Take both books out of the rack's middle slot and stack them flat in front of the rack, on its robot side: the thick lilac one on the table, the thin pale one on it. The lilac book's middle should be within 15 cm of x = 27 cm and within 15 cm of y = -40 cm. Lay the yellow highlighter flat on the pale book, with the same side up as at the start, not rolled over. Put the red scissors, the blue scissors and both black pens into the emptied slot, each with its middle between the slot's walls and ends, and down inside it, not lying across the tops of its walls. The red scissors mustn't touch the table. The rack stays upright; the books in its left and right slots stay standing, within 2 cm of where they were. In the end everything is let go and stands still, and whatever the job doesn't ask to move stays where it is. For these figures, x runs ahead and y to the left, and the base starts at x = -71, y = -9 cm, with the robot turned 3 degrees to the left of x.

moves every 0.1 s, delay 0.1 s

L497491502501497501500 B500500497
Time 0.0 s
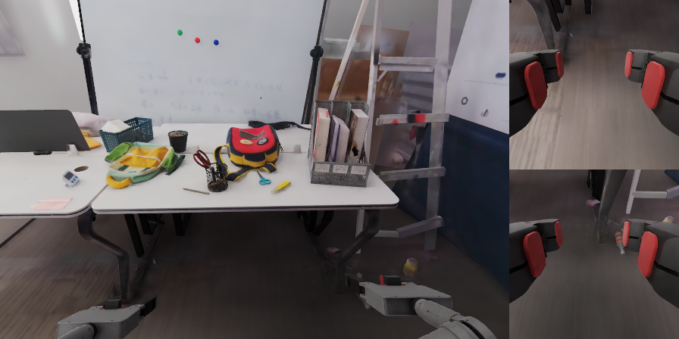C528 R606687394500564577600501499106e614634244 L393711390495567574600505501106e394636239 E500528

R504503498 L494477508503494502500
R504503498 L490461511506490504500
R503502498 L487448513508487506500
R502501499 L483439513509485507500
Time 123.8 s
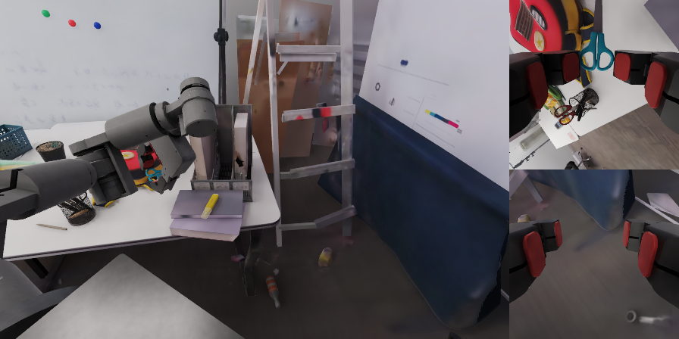C535 R669716320540565565585500448106e594635187 L410621420447575539543564436030e409568367 E531535

L532476505495528523490
L534476507496527525490
L538478512494524525490
L523488508496512514490
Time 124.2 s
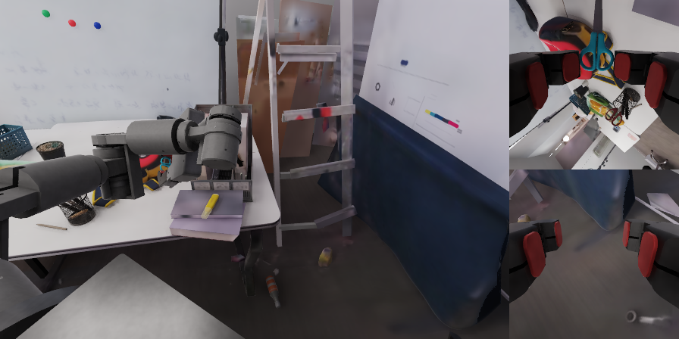C535 R669717320540565565585500448106e593633187 L424611423443559557489563423030e421565367 E531535

L506494501501503503490
R501498501 L500499498502501501490
R499502501 L499498497503501502490
R497504501 L516491505501509514490
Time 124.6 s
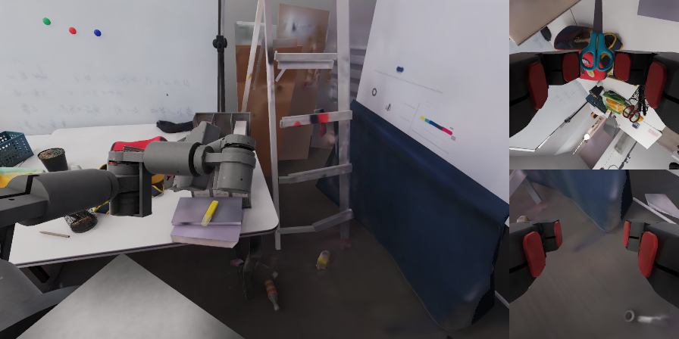C535 R674726317541564565585499447106e596637187 L433621423443554561478562425030e431579363 E531535

R496507501 L516489503501511513490
R495510501 L523487504503515516490
R492510502 L536484508503522525490
R494513500 L543485511505524527490
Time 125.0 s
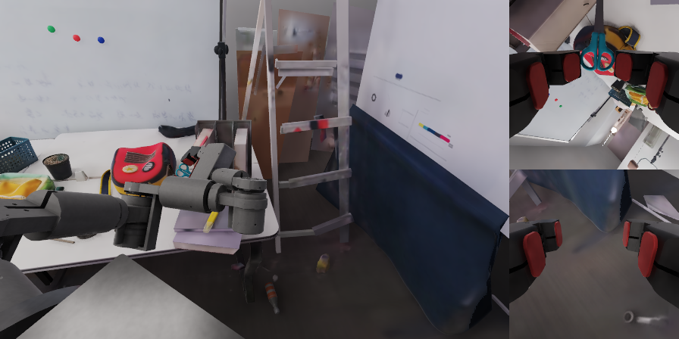C535 R671732320541564565585499447106e591636193 L438622427445539574449554433029e432596356 E531535

R496512499 L544490511506524527490
R497508500 L544492512506523528490
R498505500 L543496511505522529490
R499503500 L538504510504519528490
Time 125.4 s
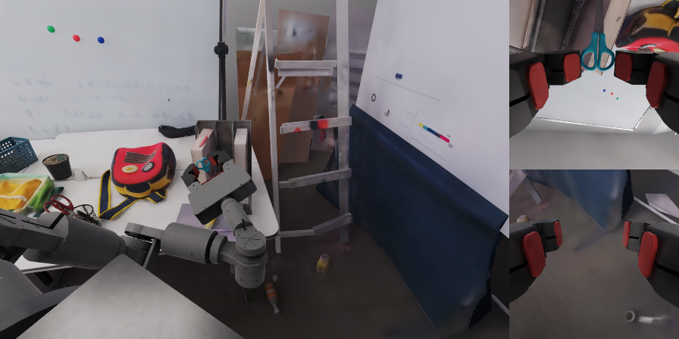C535 R670734319540565565585500448106e591636194 L457618432464513592412527462029e431615342 E531535

L535511509503517527490e473520482
L521524505499511516490
L510536501496504505490
L503539500495501500490e498514479
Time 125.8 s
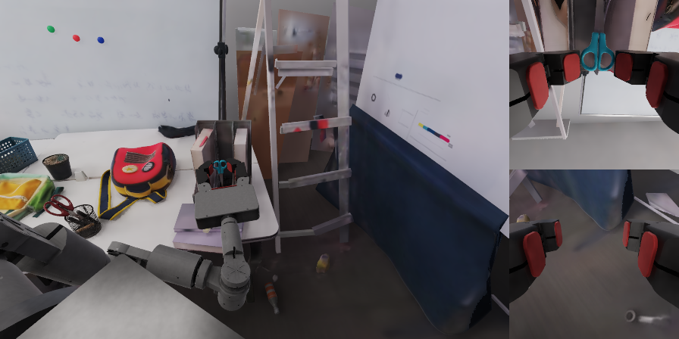C535 R670735319540565565585500448106e591636194 L469625435481503598402500481029e422623335 E531535

L501539500494500500490e497516475
L502531499496500500490
L500524499
L500520500e499509482
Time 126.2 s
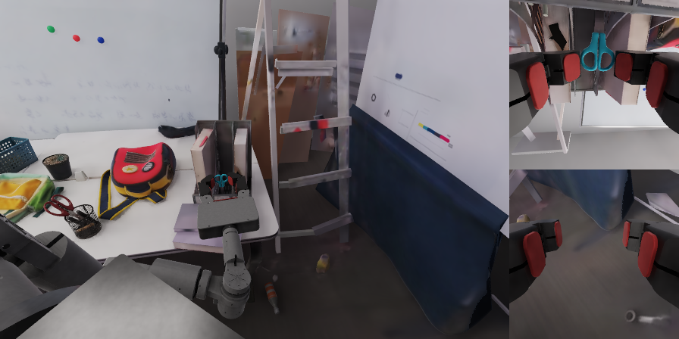C535 R670735319540565565585500448106e591636194 L469640435481509598402498481029e421628327 E531535

L500517501e499510478
L500509500500501500526
L501502498499501500526
L501500497499500500540
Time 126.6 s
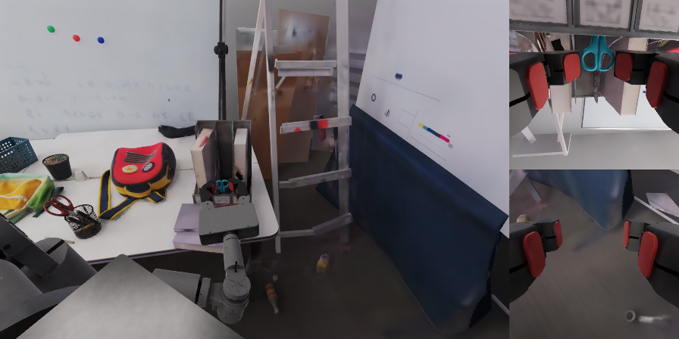C535 R670735319540565565585500448106e591636194 L469646435482510598402498482038e422631321 E531535

L501500496500500500524e503506483
L501497492500500500540e503508479
L503494488500500500527
L503491485500500500524
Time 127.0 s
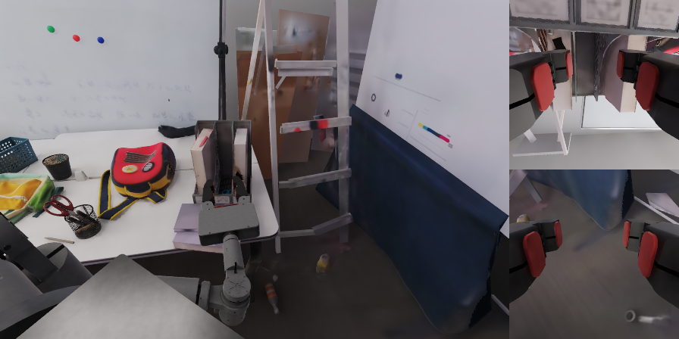C535 R670735319540565565585500448106e591636194 L470644433482510598402498482085e422633317 E531535

L502488482500500500524
L503486483e505505481
L503486485e506505479
L502492491
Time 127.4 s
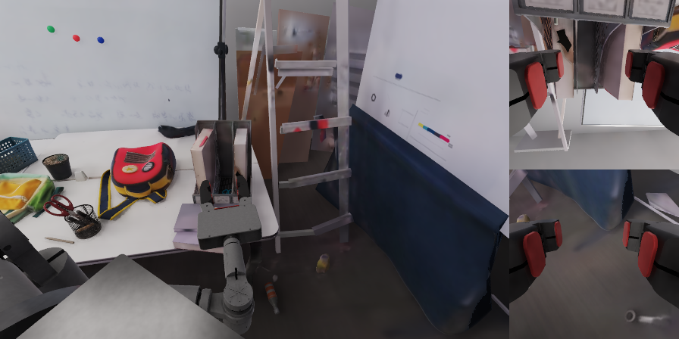C535 R670735319540565565585500448106e591636194 L471639426482510598402498482106e423634312 E531535

L500498498
hold
hold
L491501500499496496500
L482501500497493493500
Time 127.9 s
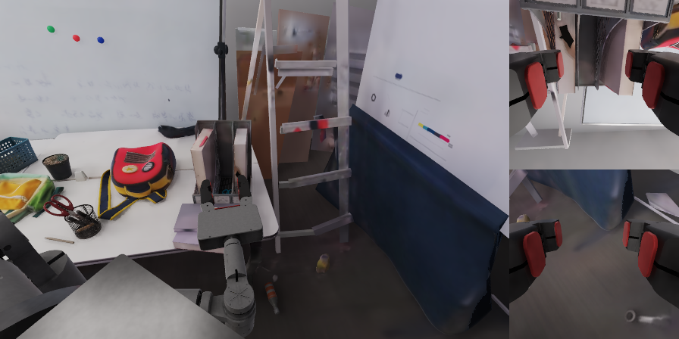C535 R670735319540565565585500448106e591636194 L471638424481510598402500481106e425635309 E531535

L467502499494487487500
L455503499492482481500
L447503498492478477500
L444504496492475476500
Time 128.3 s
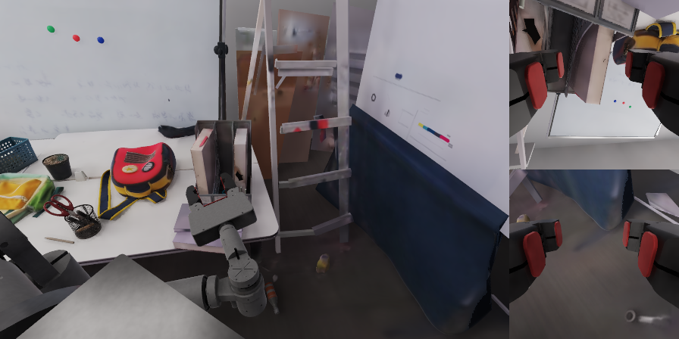C535 R670735319540565565585500448106e591636194 L455639424464525590410517459106e432633309 E531535

L442503494494473475500
L444502493495473475500e519479535
L445501492496473476500e511476542
L446501491497472476500
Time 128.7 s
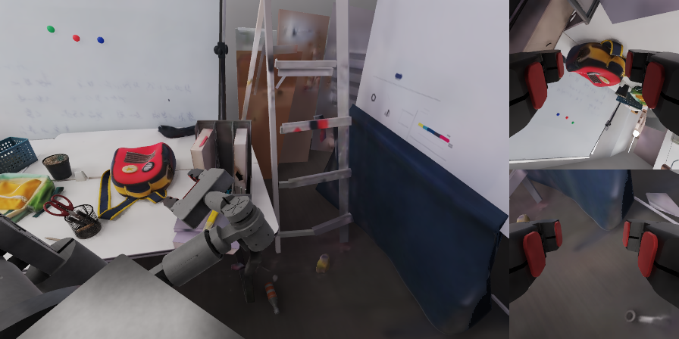C535 R670735319540565565585500448106e591636194 L430641421446550568445540427106e442626318 E531535

L446499490499471477500
L447500488500471477500
L448498488501471477500e496471538
L448497487502471478500e490470538
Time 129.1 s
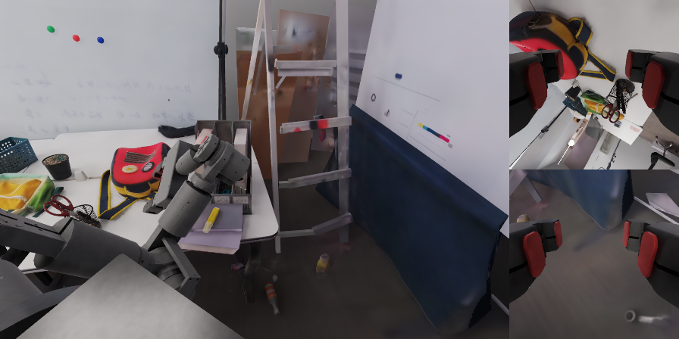C535 R670735319540565565585500448106e591636194 L406641416443570542496549413106e445615332 E531535

L447495486504470477500
L447494486505470478500
L447493484506471477500
L447491483507472478500e476462532
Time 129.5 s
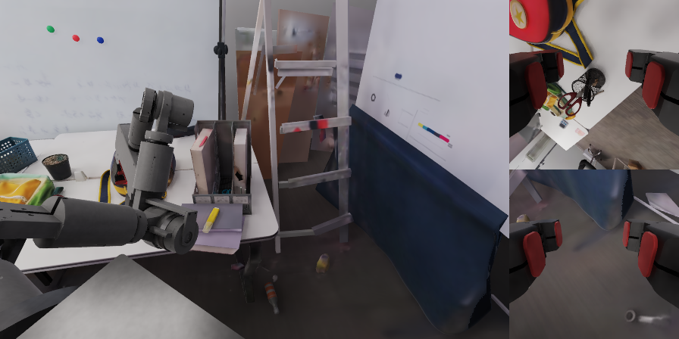C535 R670735319540565565585500448106e591636194 L383639409454586523550546427106e437602348 E531535

L444491480508472478500e469459530
L445490478509472477500
L449488478508476479500
L454488479508479481500
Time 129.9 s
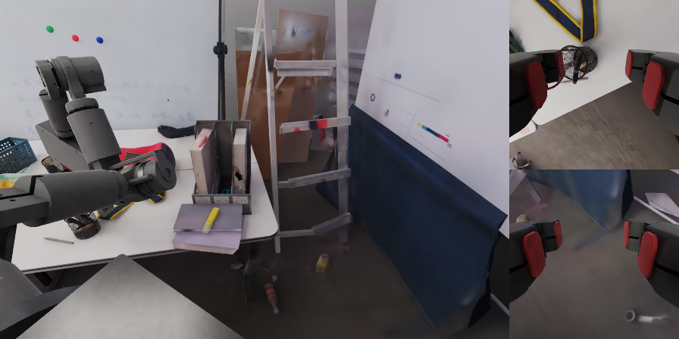C535 R670735319540565565585500448106e591636194 L360636400476595519587530460106e422586359 E531535

L467491484506485486500
L477494488504490491500
L489497494502496496500
L498499499
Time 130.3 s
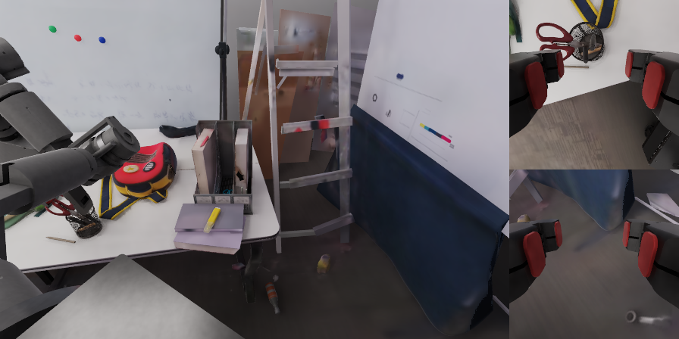C535 R670735319540565565585500448106e591636194 L348633393490597523597515480106e406576363 E531535

hold
hold
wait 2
L500506505500499500478
L500513510500498500478
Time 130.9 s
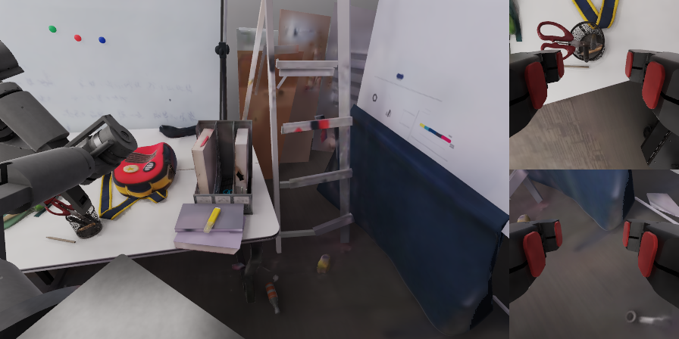C535 R670735319540565565585500448106e591636194 L347633394491597524597514481092e405576363 E531535

L499518513500498500478
L499520514500497500482
L498519513e501515496
L499517511500499500481e497515495
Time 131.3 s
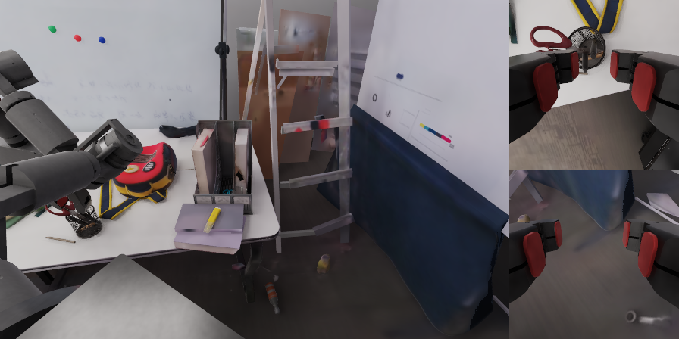C535 R670735319540565565585500448106e591636194 L348641399490597524598514484053e408579362 E531535

L500516509500500500492
L499514508500500500517
L499513507500499500494
L499512506500499500507
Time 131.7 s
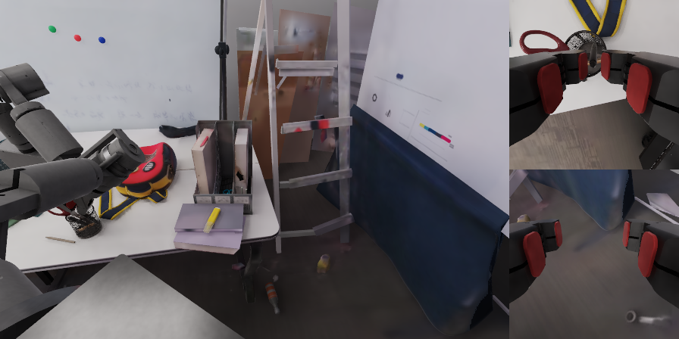C535 R670735319540565565585500448106e591636194 L347647403490597524598514485023e408584361 E531535

L500511505500500500523e496510496
L499510505e494511495
L500506503500501500481
L500501500500500500488
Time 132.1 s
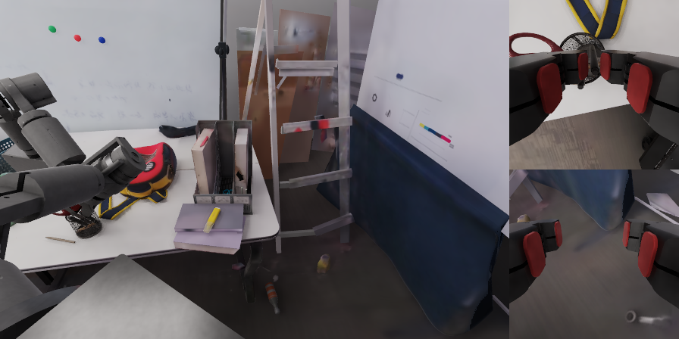C535 R670735319540565565585500448106e591636194 L347652405490597524598514485023e408587359 E531535

L500500500500500500512
hold
L500499500500500500507
L500500500500500500512
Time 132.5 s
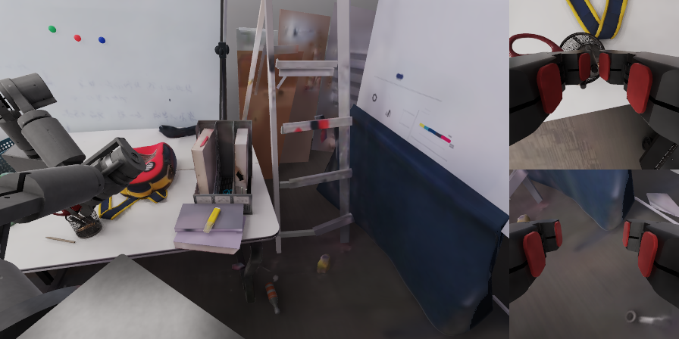C535 R670735319540565565585500448106e591636194 L347652405490597524598514485019e407588359 E531535

hold
L500500500500500500506
L500499500500500500512
hold
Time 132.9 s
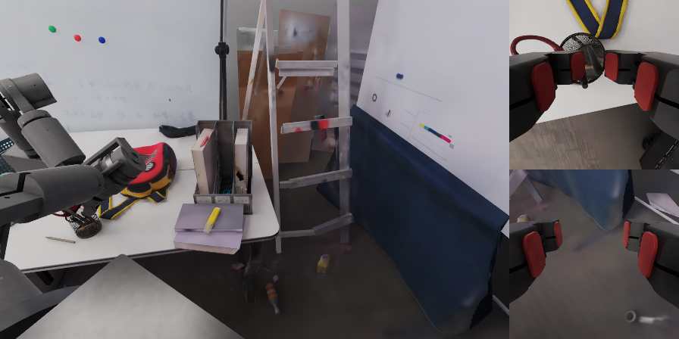C535 R670735319540565565585500448106e591636194 L347652405490597524598514485023e407588359 E531535

hold
hold
hold
L500500500500500500505
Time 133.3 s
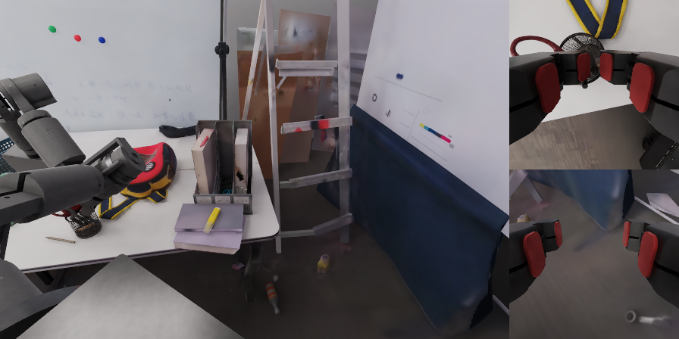C535 R670735319540565565585500448106e591636194 L347652405490597524598514485015e407588359 E531535

hold
hold
hold
hold
L499500500500500500489
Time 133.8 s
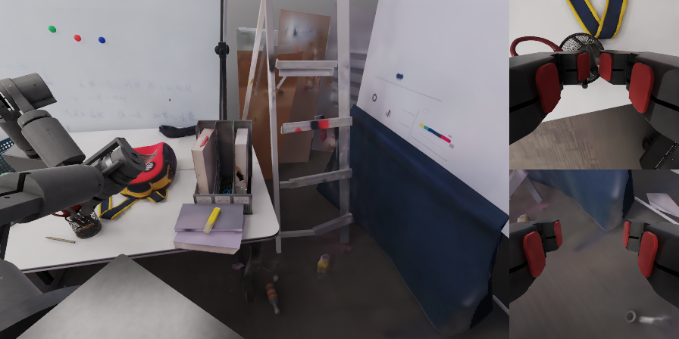C535 R670735319540565565585500448106e591636194 L347652405490597524598514485014e407588359 E531535

L500500500500500500488
L500499500
hold
L500494498
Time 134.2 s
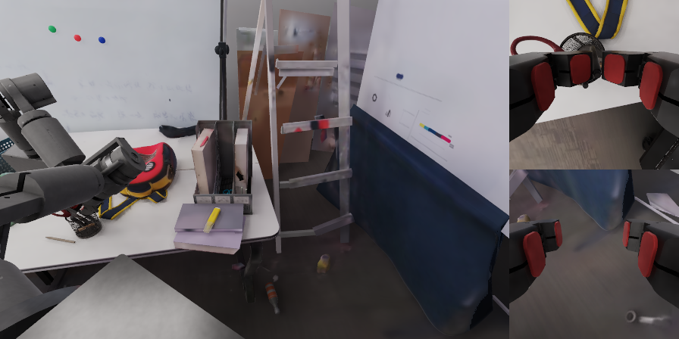C535 R670735319540565565585500448106e591636194 L347652405490597524598514485002e407587359 E531535

L500488497
L501485495
L501483495
L501475492e489491502
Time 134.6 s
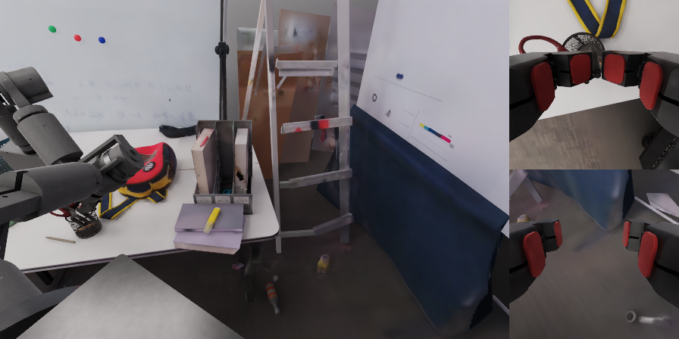C535 R670735319540565565585500448106e591636194 L347648404490597523598514484002e406585360 E531535

L501467489e486486503
L502465487
L502464487
L501470490
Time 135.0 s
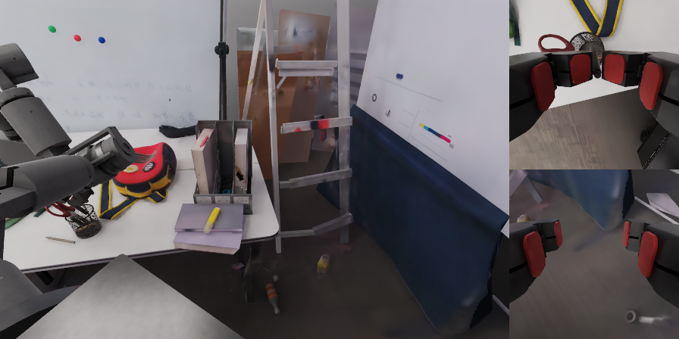C535 R670735319540565565585500448106e591636194 L348634399490597523598514484002e401579362 E531535

L501477492
L501489496
L500497499
hold
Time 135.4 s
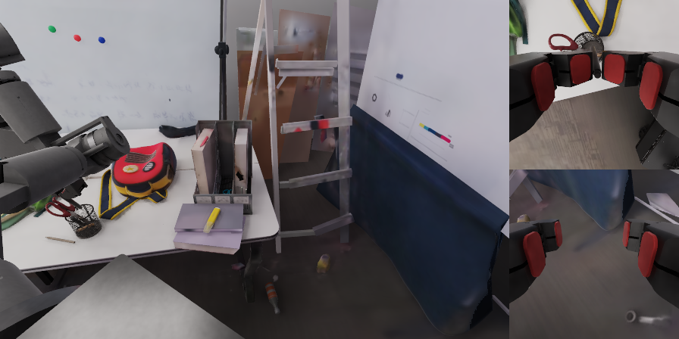C535 R670735319540565565585500448106e591636194 L348626397490597524598514484002e399573363 E531535

hold
L506499507
L512498513
L523496525
L531494535
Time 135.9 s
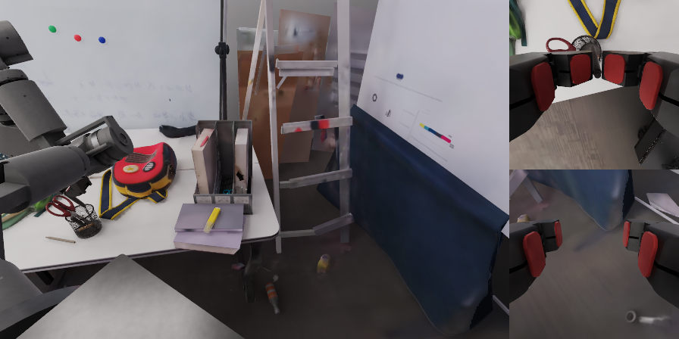C535 R670735319540565565585500448106e591636194 L351625400490597523598514485002e403573363 E531535

L541493540501499500498
L549493542502498500498
L555494539503497501498e534502500
L558495534504497501498e534506497
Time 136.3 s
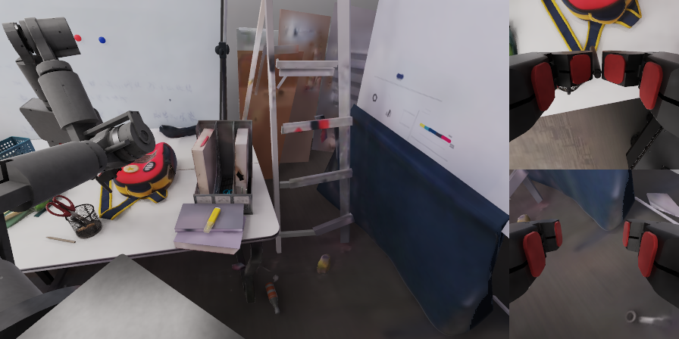C535 R670735319540565565585500448106e591636194 L370623418489596525598515488002e417570365 E531535

L561497527503497500498
L564500521501496500498
L566500514501496500498
L568501508500497499498
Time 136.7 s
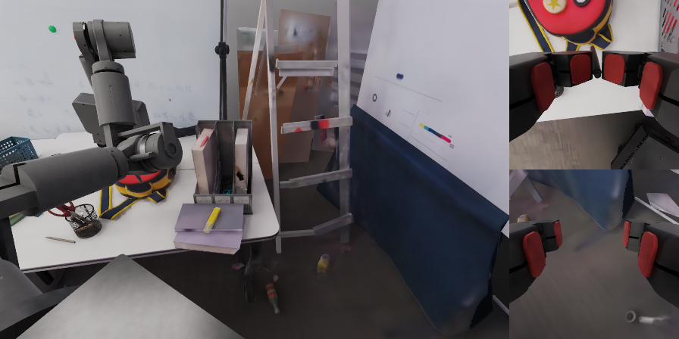C535 R670735319540565565585500448106e591636194 L396622429487595528599516494002e433570362 E531535

L566502501500497498498e531501489
L567502496500497498498e529504487
L566504492501497497498
L566504491502498497498
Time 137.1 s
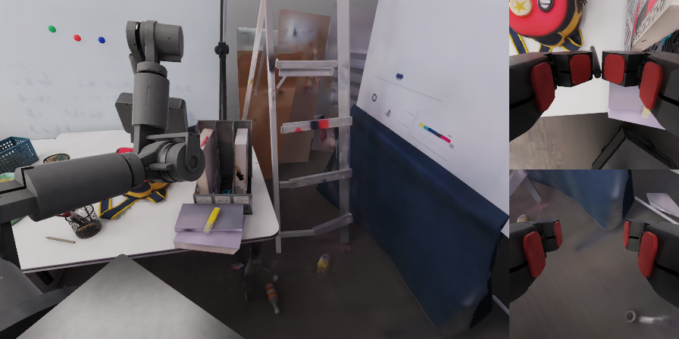C535 R670735319540565565585500448106e591636194 L424622429488595528599513500002e448570357 E531535

L567505492504499496498
L566506496506499495498
L564509504509500494498e519526479
L561512511511501494498e511533481
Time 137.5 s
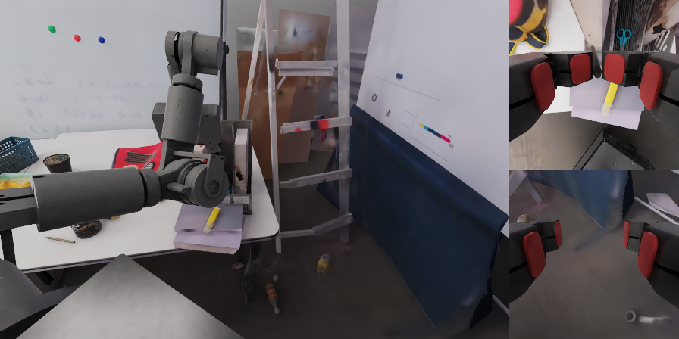C535 R670735319540565565585500447106e591636194 L453625427494593535600506503002e461575347 E531535

L539521519507501496498
L519530525503501498498
L508528523
L503526517e480515509
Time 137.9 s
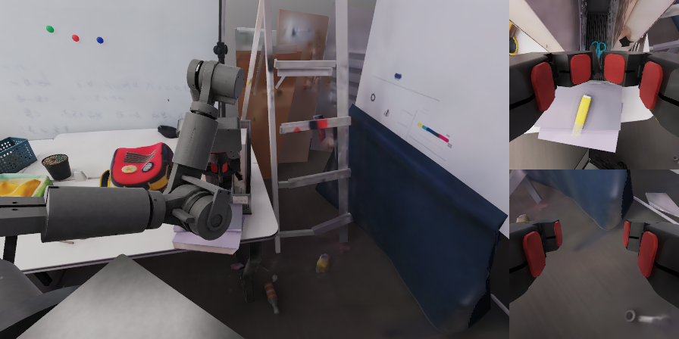C535 R670735319540565565585500448106e591636194 L467634436499590544600501502002e462586343 E531535

L501522511e478516510
L500521506
L500518504
L500517503
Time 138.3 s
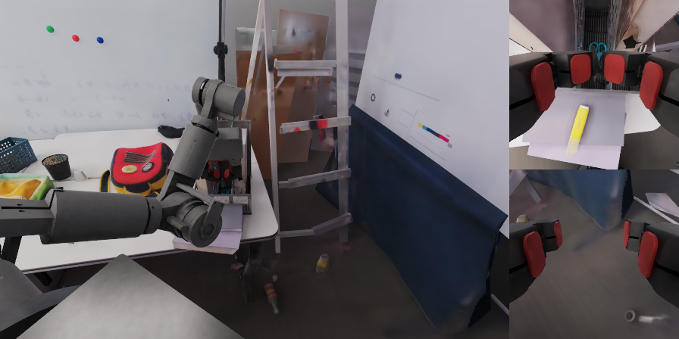C535 R670735319540565565585500448106e591636194 L468644440499590544600501502002e456592345 E531535

L500509501500500500523e489507505
L500501500500500500523e488503508
L500497496499500500537
L500493495500500500525
